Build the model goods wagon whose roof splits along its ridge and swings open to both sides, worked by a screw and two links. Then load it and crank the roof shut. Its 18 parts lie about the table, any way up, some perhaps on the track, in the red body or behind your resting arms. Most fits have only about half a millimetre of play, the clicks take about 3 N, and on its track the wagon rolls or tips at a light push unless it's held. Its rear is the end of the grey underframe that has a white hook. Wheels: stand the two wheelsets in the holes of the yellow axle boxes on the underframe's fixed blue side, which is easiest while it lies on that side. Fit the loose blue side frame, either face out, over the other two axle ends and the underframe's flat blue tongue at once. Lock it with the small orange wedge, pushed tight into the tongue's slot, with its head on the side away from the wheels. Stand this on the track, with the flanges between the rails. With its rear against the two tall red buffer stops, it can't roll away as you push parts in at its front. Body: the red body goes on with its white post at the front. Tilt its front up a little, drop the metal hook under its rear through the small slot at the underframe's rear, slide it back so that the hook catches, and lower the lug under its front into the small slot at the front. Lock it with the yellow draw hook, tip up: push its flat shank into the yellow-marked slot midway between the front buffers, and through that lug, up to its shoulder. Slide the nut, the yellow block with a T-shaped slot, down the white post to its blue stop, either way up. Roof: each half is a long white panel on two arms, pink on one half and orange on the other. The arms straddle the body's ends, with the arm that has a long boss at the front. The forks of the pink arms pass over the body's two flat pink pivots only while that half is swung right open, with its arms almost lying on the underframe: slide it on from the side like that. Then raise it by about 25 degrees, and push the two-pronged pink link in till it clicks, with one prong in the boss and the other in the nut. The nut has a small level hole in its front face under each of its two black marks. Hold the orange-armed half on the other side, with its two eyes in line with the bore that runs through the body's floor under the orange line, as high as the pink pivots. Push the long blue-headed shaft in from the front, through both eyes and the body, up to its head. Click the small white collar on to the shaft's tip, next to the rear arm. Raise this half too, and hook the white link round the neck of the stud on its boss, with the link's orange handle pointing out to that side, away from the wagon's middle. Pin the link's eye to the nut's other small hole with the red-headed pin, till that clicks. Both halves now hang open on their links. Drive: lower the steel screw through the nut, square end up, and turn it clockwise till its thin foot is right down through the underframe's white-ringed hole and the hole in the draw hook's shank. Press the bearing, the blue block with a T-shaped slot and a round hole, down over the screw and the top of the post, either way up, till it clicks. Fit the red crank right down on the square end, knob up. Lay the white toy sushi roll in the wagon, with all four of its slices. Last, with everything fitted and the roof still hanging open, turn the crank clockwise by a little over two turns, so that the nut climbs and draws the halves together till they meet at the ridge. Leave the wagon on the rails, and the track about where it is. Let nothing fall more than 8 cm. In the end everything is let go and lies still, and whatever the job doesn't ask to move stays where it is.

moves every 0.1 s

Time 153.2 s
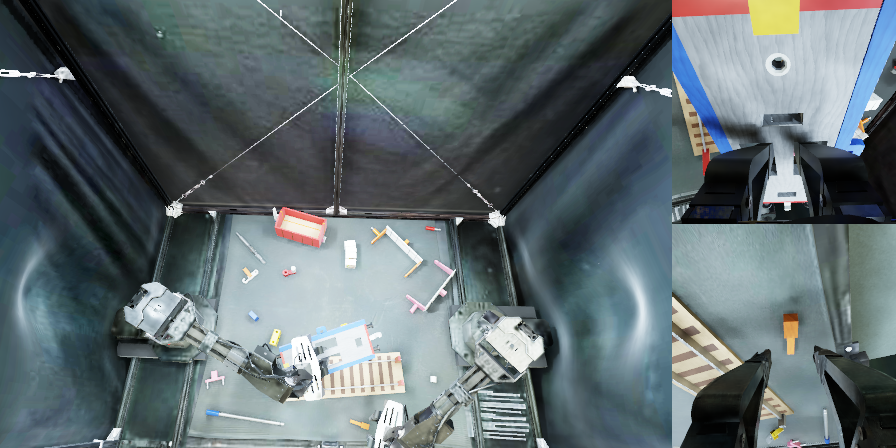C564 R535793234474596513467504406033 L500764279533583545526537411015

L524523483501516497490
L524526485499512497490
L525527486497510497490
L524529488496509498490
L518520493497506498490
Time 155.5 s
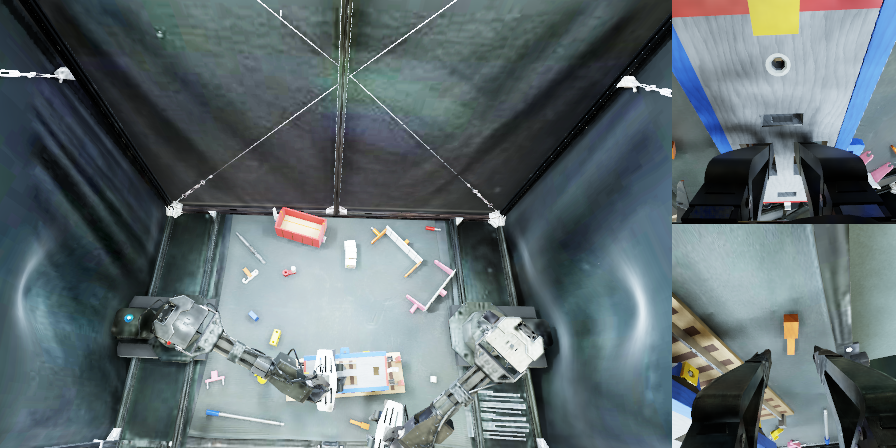C564 R535793234474596513467504406033 L512789270541587527505528404015

L510493499499500496490
L510494499499500496490
L510492499499500496490
L510493500499500497490
L509494500500500497490
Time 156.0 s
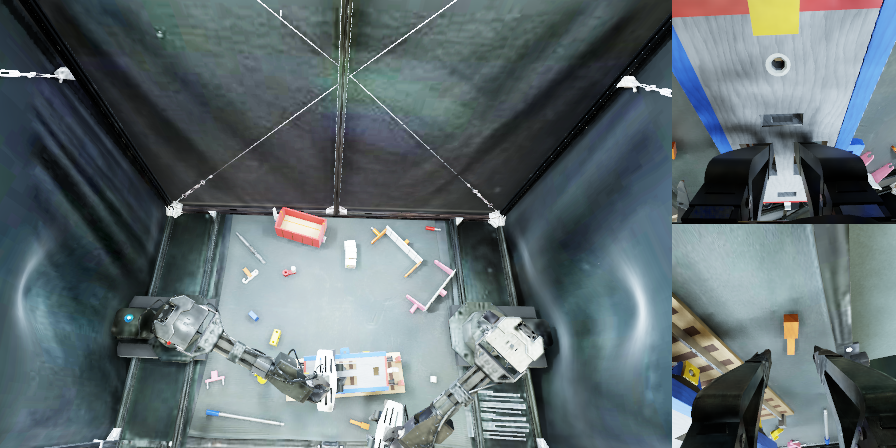C564 R535793234474596513467504406033 L512789270541587527505527404015

L510493499499500496490
L510493499499501496490
L510492500500500496490
L510493501500500496490
L509493500500500496490
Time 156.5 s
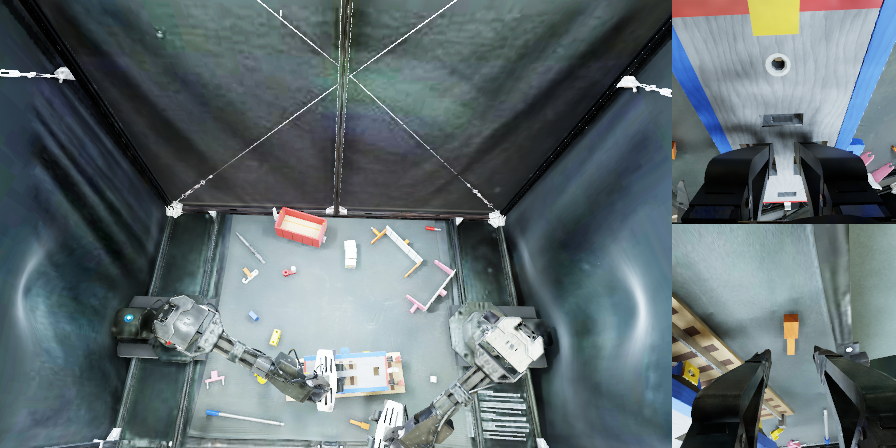C564 R535793234474596513467504406033 L512789270541587527505527404015

L510493499500501496490
L509493499500500497490
L509493499500500497490
R498510502 L507495499499500496490
R498520504501500499500 L505496499499500496490
R499519505 L505497499499500496490
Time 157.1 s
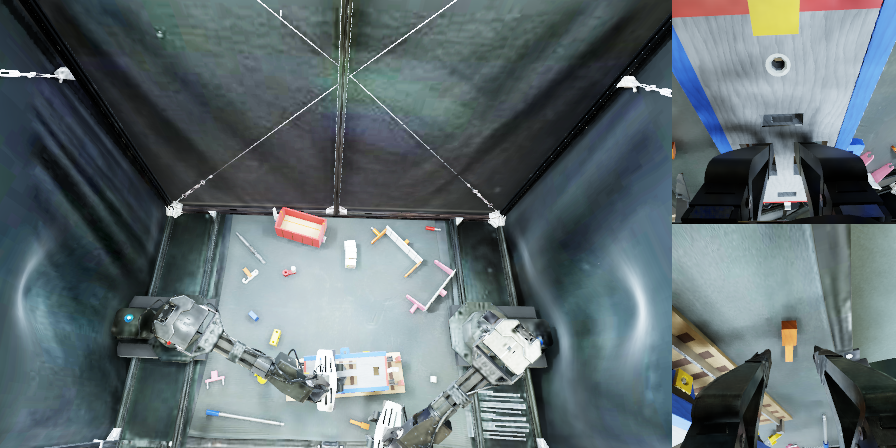C564 R535797234474596513468504405033 L512790270541587527506527404015

R498518506 L505495500500500497490
R496516505 L506493499500501497490
R496513505 L506493499500501497490
R497512506 L507492500500500497490
R497511506501500500500 L507492499499501496490
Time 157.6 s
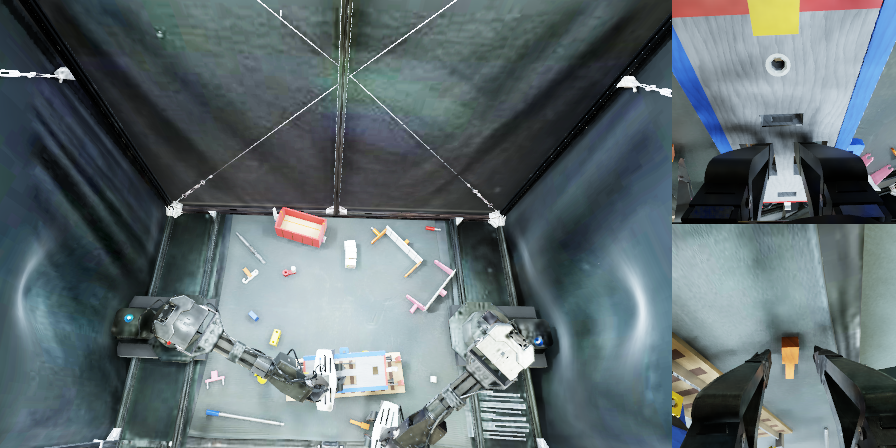C564 R534802234474596513468505405033 L512790270541587527506527404015

R498509505 L507493498499501496490
R498508505 L507492499500501496490
R498509505 L507492499500500497490
R499508506 L507492499500500497490
R499506506 L507492498499500496490
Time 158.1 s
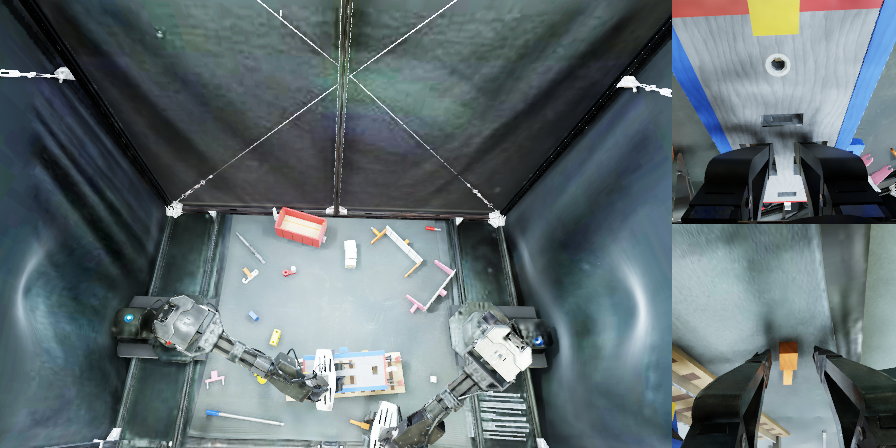C564 R533804234473595513469504405032 L511790270541587528506528404015

R500506506 L508492498499501496490
R500504505 L508491498499501496490
R499501503 L507492499500501497490
R499502503 L507492499500501497490
R499503503 L507492499499500496490
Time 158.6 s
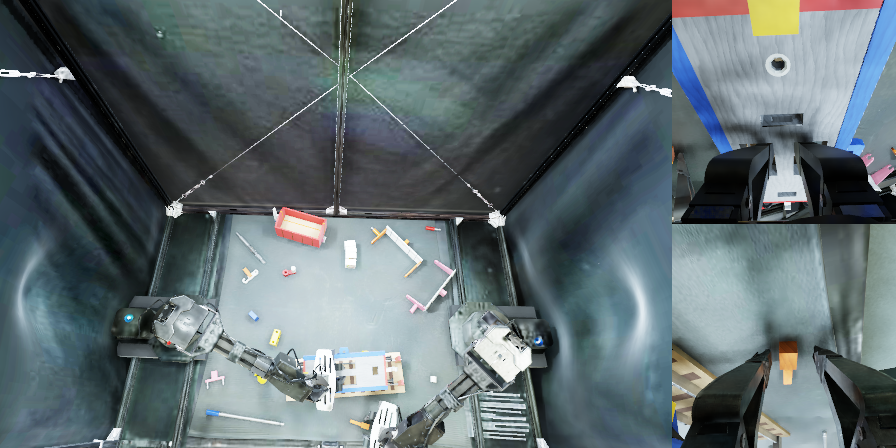C564 R533804234473595513469505405032 L512790270541587527505528404015

R499502503 L508491498499501496490
R500503503 L507492498499501496490
R499502503 L507492498500500497490
R499502504 L507491498500500497490
R499502503 L507492499499500496490
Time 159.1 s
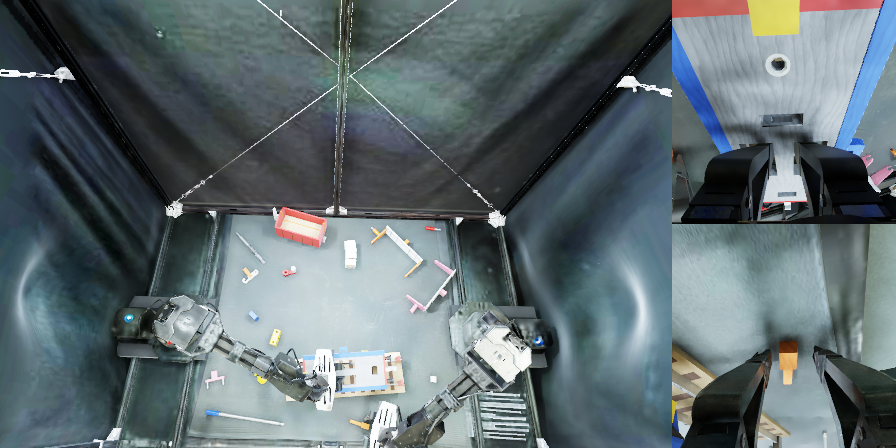C564 R533804234473595514469505405032 L511790270540587528505528404015

R499502503 L509491498499500496490
R499502503 L509490498499501496490
R499502503 L508491497499501496490
R499502503 L508491498499500496490
R499502503 L508491498499501496490
R499502503 L508492498500501496490
R499505505 L508491498499500496490
R499507507 L507491498499500496490
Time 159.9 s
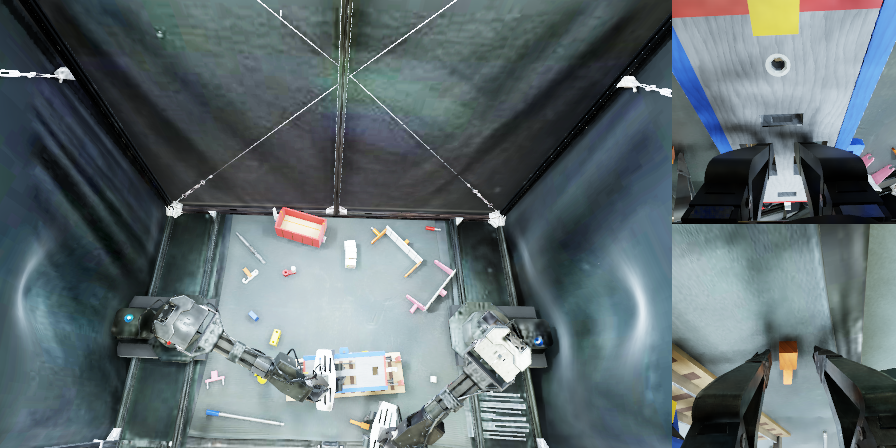C564 R533804234473595514469505405032 L512790270541587527505527404015

R500509508 L507491498499500497490
R500508508 L507491498500500496490
R502508509 L508491498499500496490
R501505507 L508491498499501496490
R501503505 L508492499499501496490
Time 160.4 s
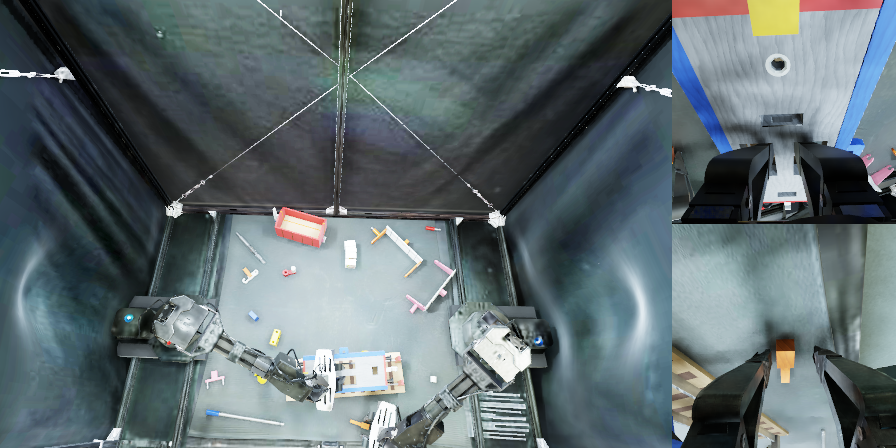C564 R532804234472595513469503405032 L512790270541587527506527404015

R501503505 L507492499500501497490
R501504506 L507492498500501497490
R501504505 L507491499500500497490
R500503505 L508491498499500496490
R501504505 L508492499499500496490
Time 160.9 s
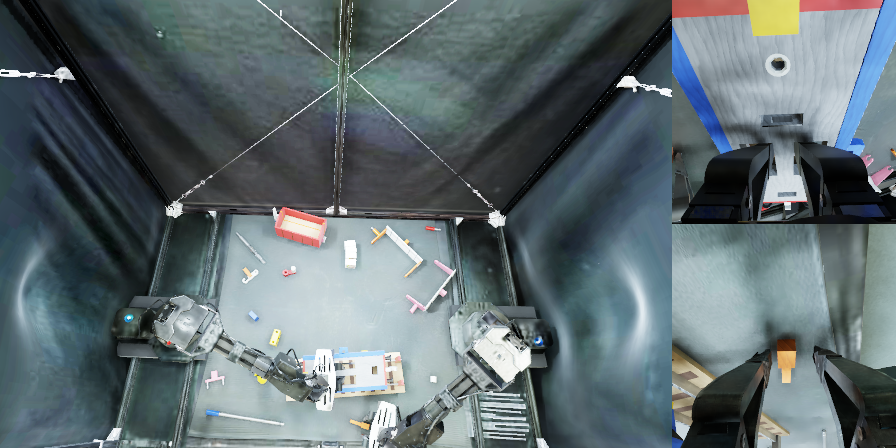C564 R532804234473595513469504405032 L511790270540587528505528404015

R501504505 L508491498499501496490
R501504505 L508491498499501496490
R501504505 L508491498499500496490
R501504505 L508491498499501496490
R501504504 L508491498499501496490
R501504505 L508491498499501496490
R501504505 L507491499500500497490
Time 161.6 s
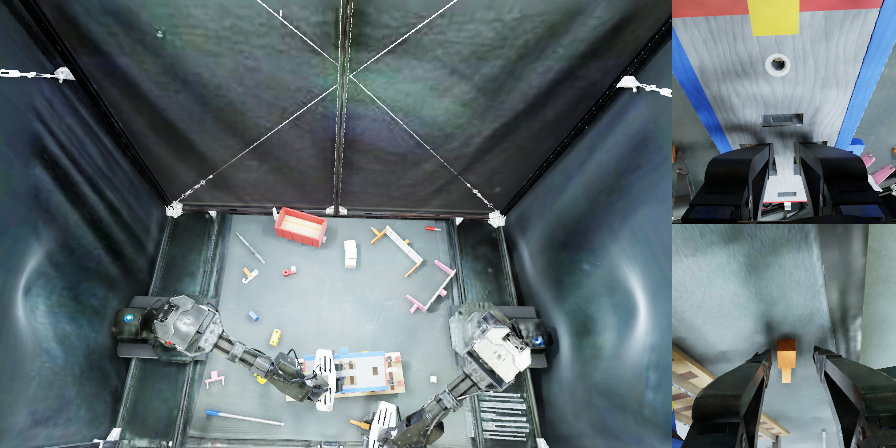C564 R532804234473595513469504405032 L512790270541587527505527404015

R501504505 L507491498500500496490
R501504505500500499468 L508490499499500496490
R501504504501500499468 L508491499499501496490
R501503505501500499481 L509491498499500496490
R502504506501501499488 L508491498499501496490
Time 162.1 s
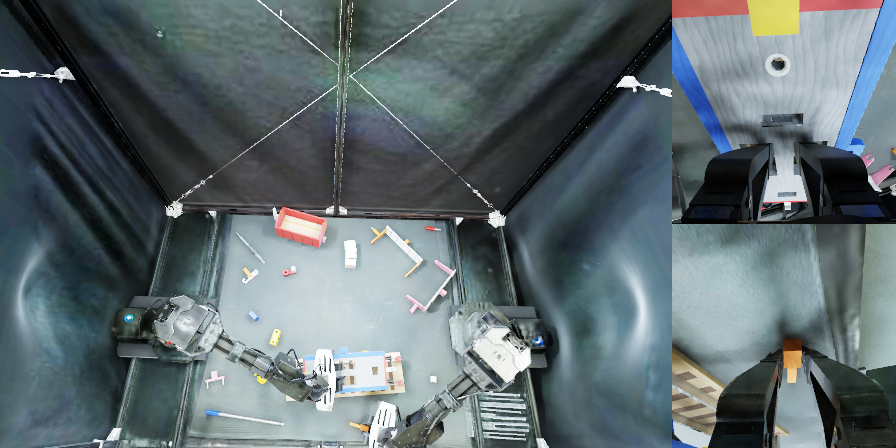C564 R532804234472595512469503405013 L512790270541587527505527404015

R502504506501501499488 L508491499499500496490
R501503505501501499488 L508491498499501496490
R500502505 L507491498500500496490
R501503505 L507491498500500496490
R502504506 L507491499500501497490
R502504506 L508492499499501497490
R501504506 L508491498499501496490
R501503505 L508491498499500496490
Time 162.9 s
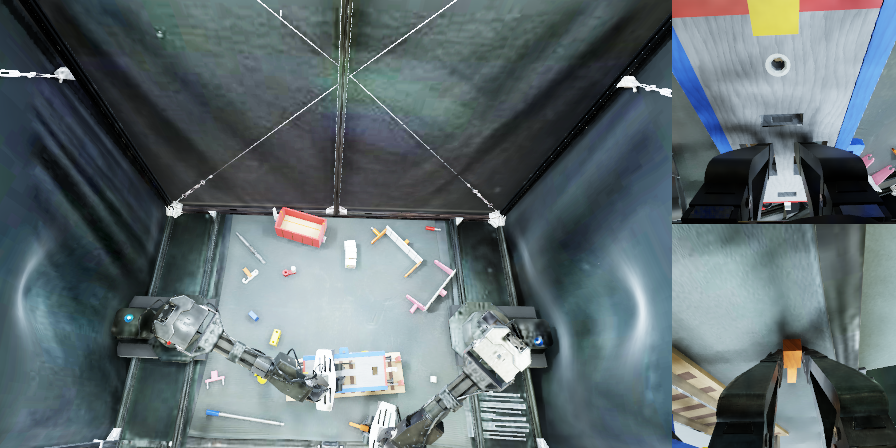C564 R532804234472595512469503405013 L511790270541587527505527404015

R502504506 L508491498499500496490
R501504506 L508491499499500496490
R502504506 L508491499500500496490
R501503505 L508491499499500496490
R501503506 L508491498499501496490
R501503505 L508491499500501496490
R501503506 L507491498499500496490
R502504506 L507491499499500497490
R501492506 L507491498500500497490
R501479505 L508491498500501496490
R500464504 L509491498499501496490
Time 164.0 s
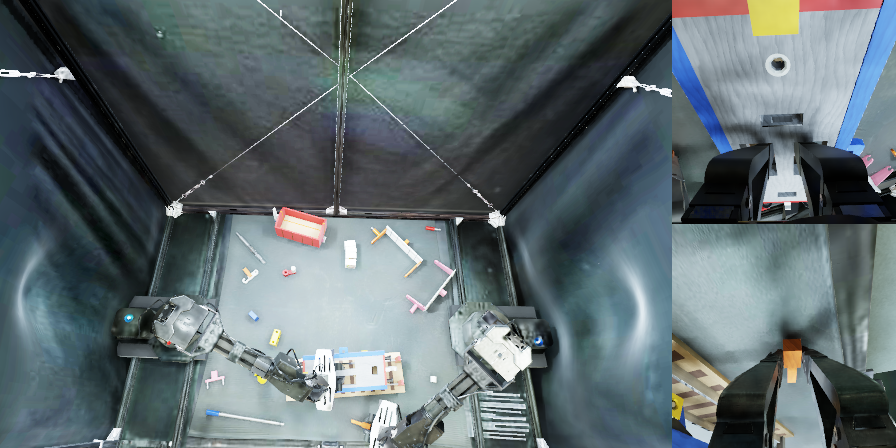C564 R533802235475596515468507405013 L511790270540587527505528404015

R497450500 L508491499499500496490
R495437498498500502490 L508491498499500496490
R495429499498500502490 L508491498500501496490
R495425498498500503490 L508491497499501496490
R495423498498500503490 L508491498499500496490
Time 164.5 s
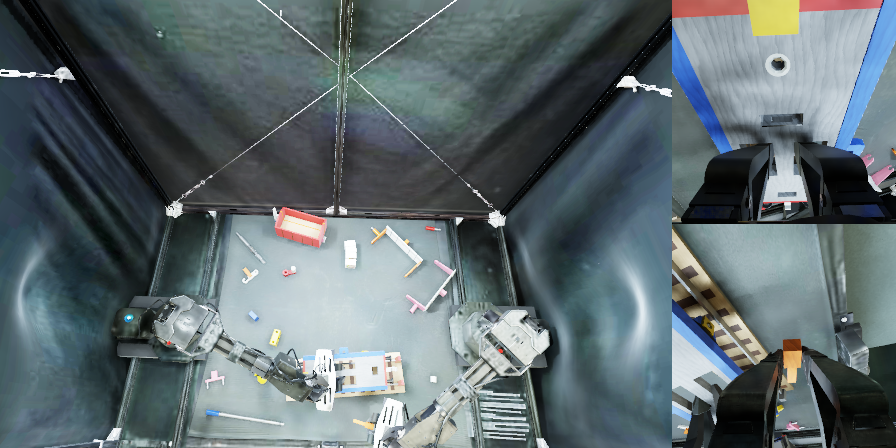C564 R533778236475596515468507405013 L511790270541587527505528404015

R496424498 L508491498499500496490
R497424498 L508491498499501496490
R498424499 L508491498499501496490
R498422500497501502490 L508491498499500496490
R496431509493505498490 L507492499500500497490
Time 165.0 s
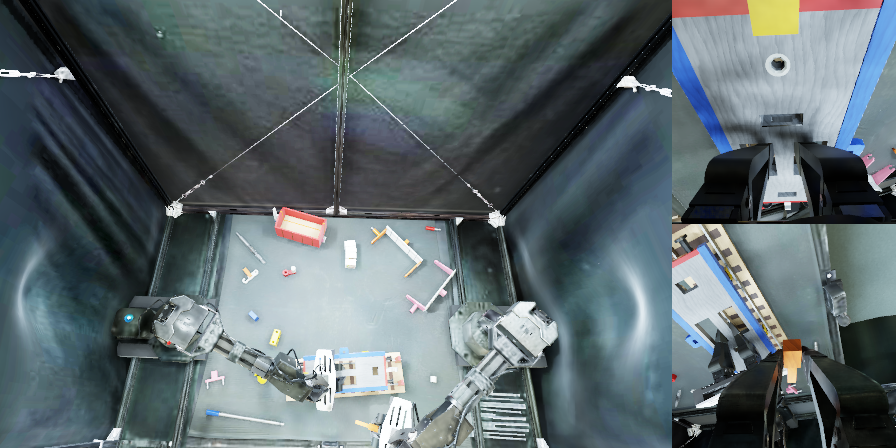C564 R533749235476596515467506406013 L512790270541587527505527404015

R494440519489509495490 L507491498499500496490
R491458529486512493490 L507492499499500496490
R491471531484514492490 L508491498499501496490
R492481529483514491490 L507491499500501496490
R492486528483514491490 L507491498500500496490
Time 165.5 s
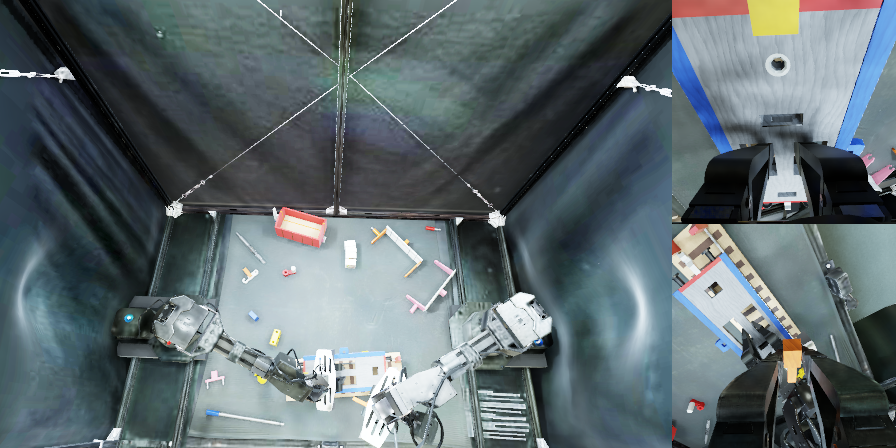C564 R528736248492600499449495414013 L512790270541587527505527404015

R493488528483513492490 L508491498499500496490
R493490528484513492490 L507491499499500497490
R494491528484513491490 L507491499499501497490
R494491527484513491490 L508491498499500496490
R492493526484513490490 L508491498500501496490
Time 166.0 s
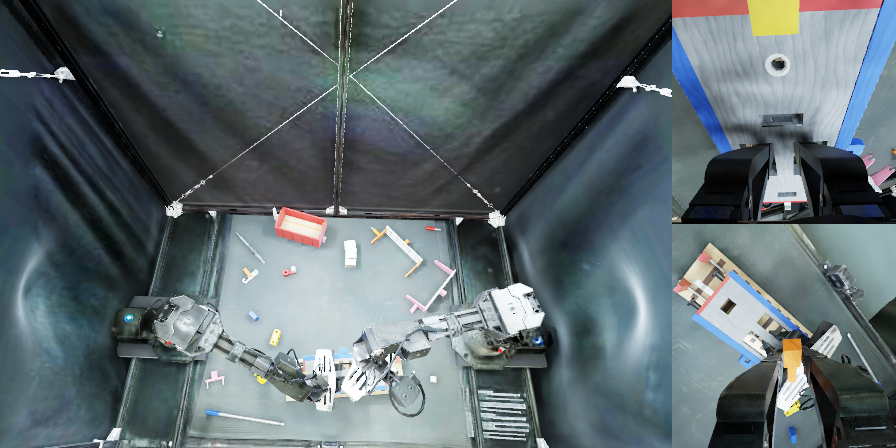C564 R523734262505597476432486428013 L511790270540587527505527404015

R491494527484514491490 L508491498500501496490
R491494527484514491490 L508491499500500496490
R492494527484514490490 L508491499499500496490
R492494527484514490490 L508491499499500496490
R492494528484514490490 L508491499499500496490
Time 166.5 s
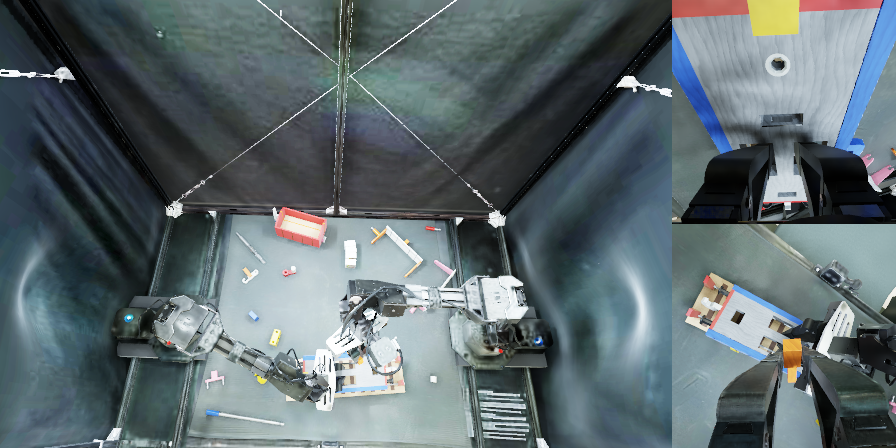C564 R518733276513587453416485448013 L511790270541587527505528404015

R491494527484514490490 L508491498499501496490
R491493528484514491490 L508491498499501496490
R491493527484514491490 L508492498499500496490
R491492528484514491490 L507491498499500496490
R490495528484514491490 L507491499500500496490
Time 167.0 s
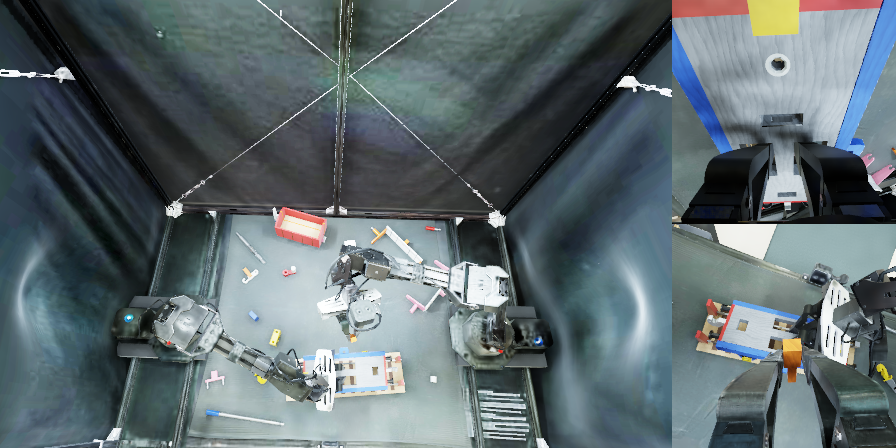C564 R513734291515572432405491470013 L512790270541587527505527404015

R491497528484514491490 L507490498500501496490
R491507528485514491490 L507491499499500497490
R492516527485513491490 L507492499499500497490
R495513518489509494490 L508491498499500496490
R497518509494505497490 L508491498499501496490
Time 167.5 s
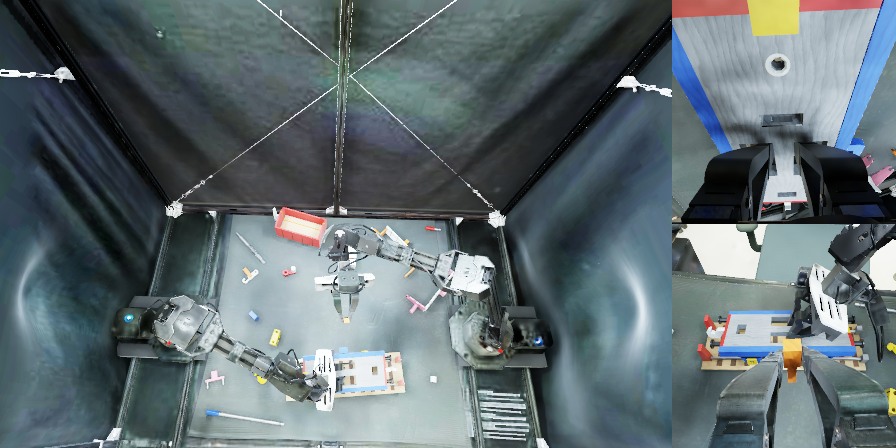C564 R510740304510556418401500488013 L511790270540587527506527404015

R499523503497503499490 L508491498500501496490
R500529501497502499490 L508491498500501496490
R500532502498502499490 L508491498499501496490
R500532495 L508491499500501496490
R501530488 L508491499499500496490
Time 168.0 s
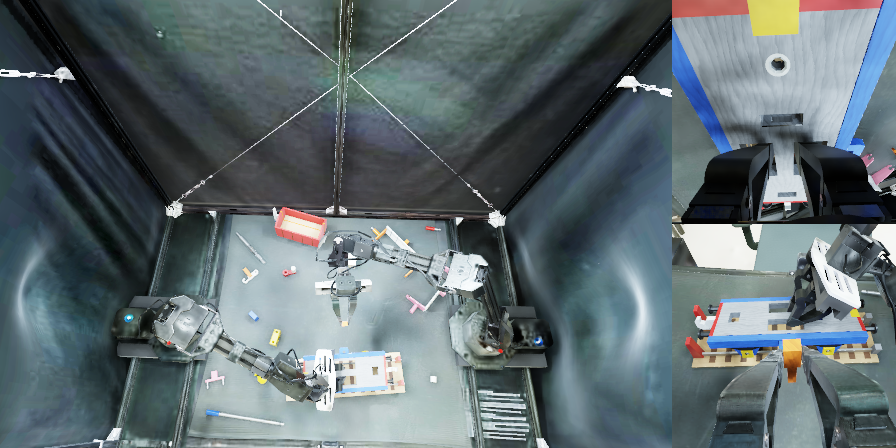C564 R509753305509554416400502491013 L512790270541587527505527404015

R501526484499500500490 L507492498500500497490
R501518485 L507491499499500497490
R501511483 L508491498499501496490
R501506484 L509491498499501496490
R501502484500499502490 L508491498500501496490
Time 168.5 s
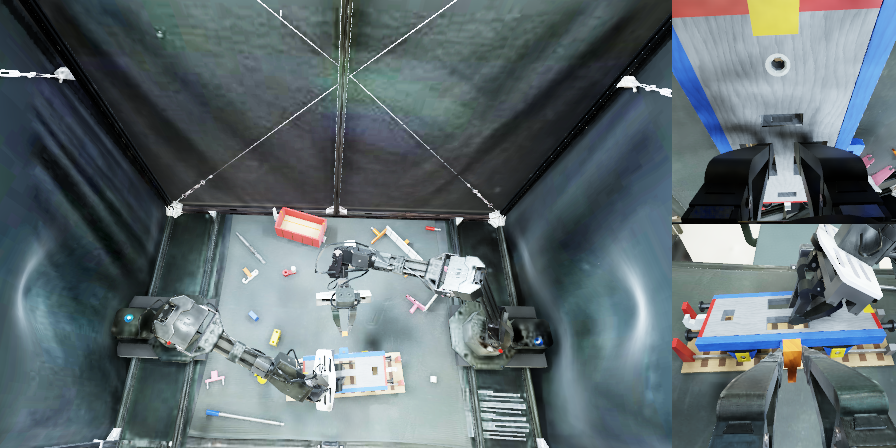C564 R510763300509553416400503491013 L511790270541587527505527404015

R501500485 L508491498500501496490
R500498487 L508491498499500496490
R500496488 L508491499499500496490
R500495489499500503490 L508491499500500496490
R500493490499500503490 L508491499500501496490
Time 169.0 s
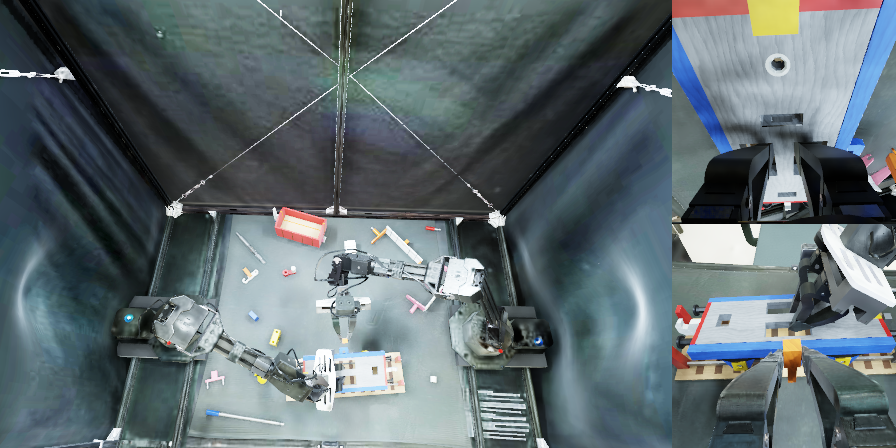C564 R510766295510553416400504491013 L511790270541587527505528404015

R500492493500500503490 L508491498499501496490
R499490495500500503490 L508491499499500496490
R499491497 L507491498499500496490
R500491498 L507492498500501497490
R500492498 L507491499500500497490
R499491499 L507491498499500496490
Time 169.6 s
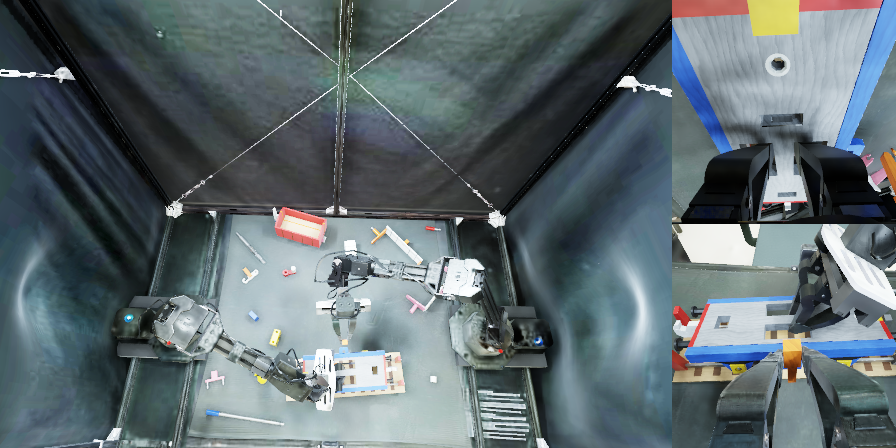C564 R510766295509553416400503491013 L511790270540587528505528404015

R500492498 L508491497499501496490
R500492498 L508491497499501496490
R500492498 L508492499499500496490
R500491498 L508492498499501496490
R500492498 L508491498499501496490
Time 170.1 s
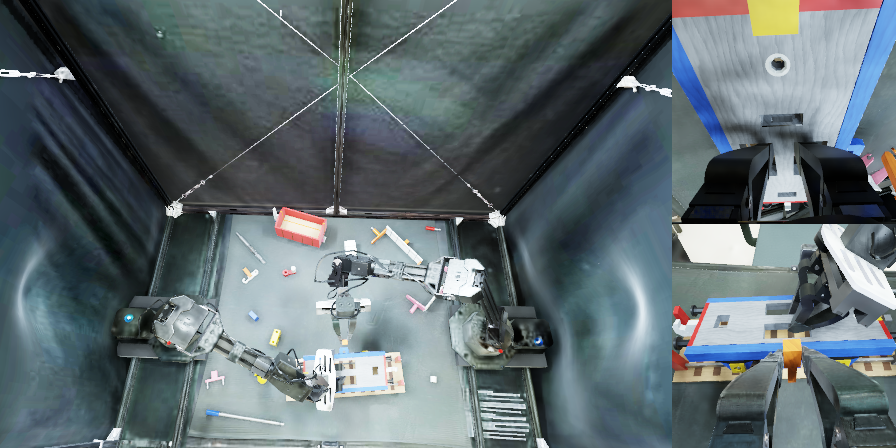C564 R510766295509553416400503491013 L512790270541587527505527404015

R500492498 L507492498499500497490
R500492498 L507491498499500497490
R500492498 L507491499500500496490
R499492498 L508491498500501496490
R500493498 L508491498500501496490
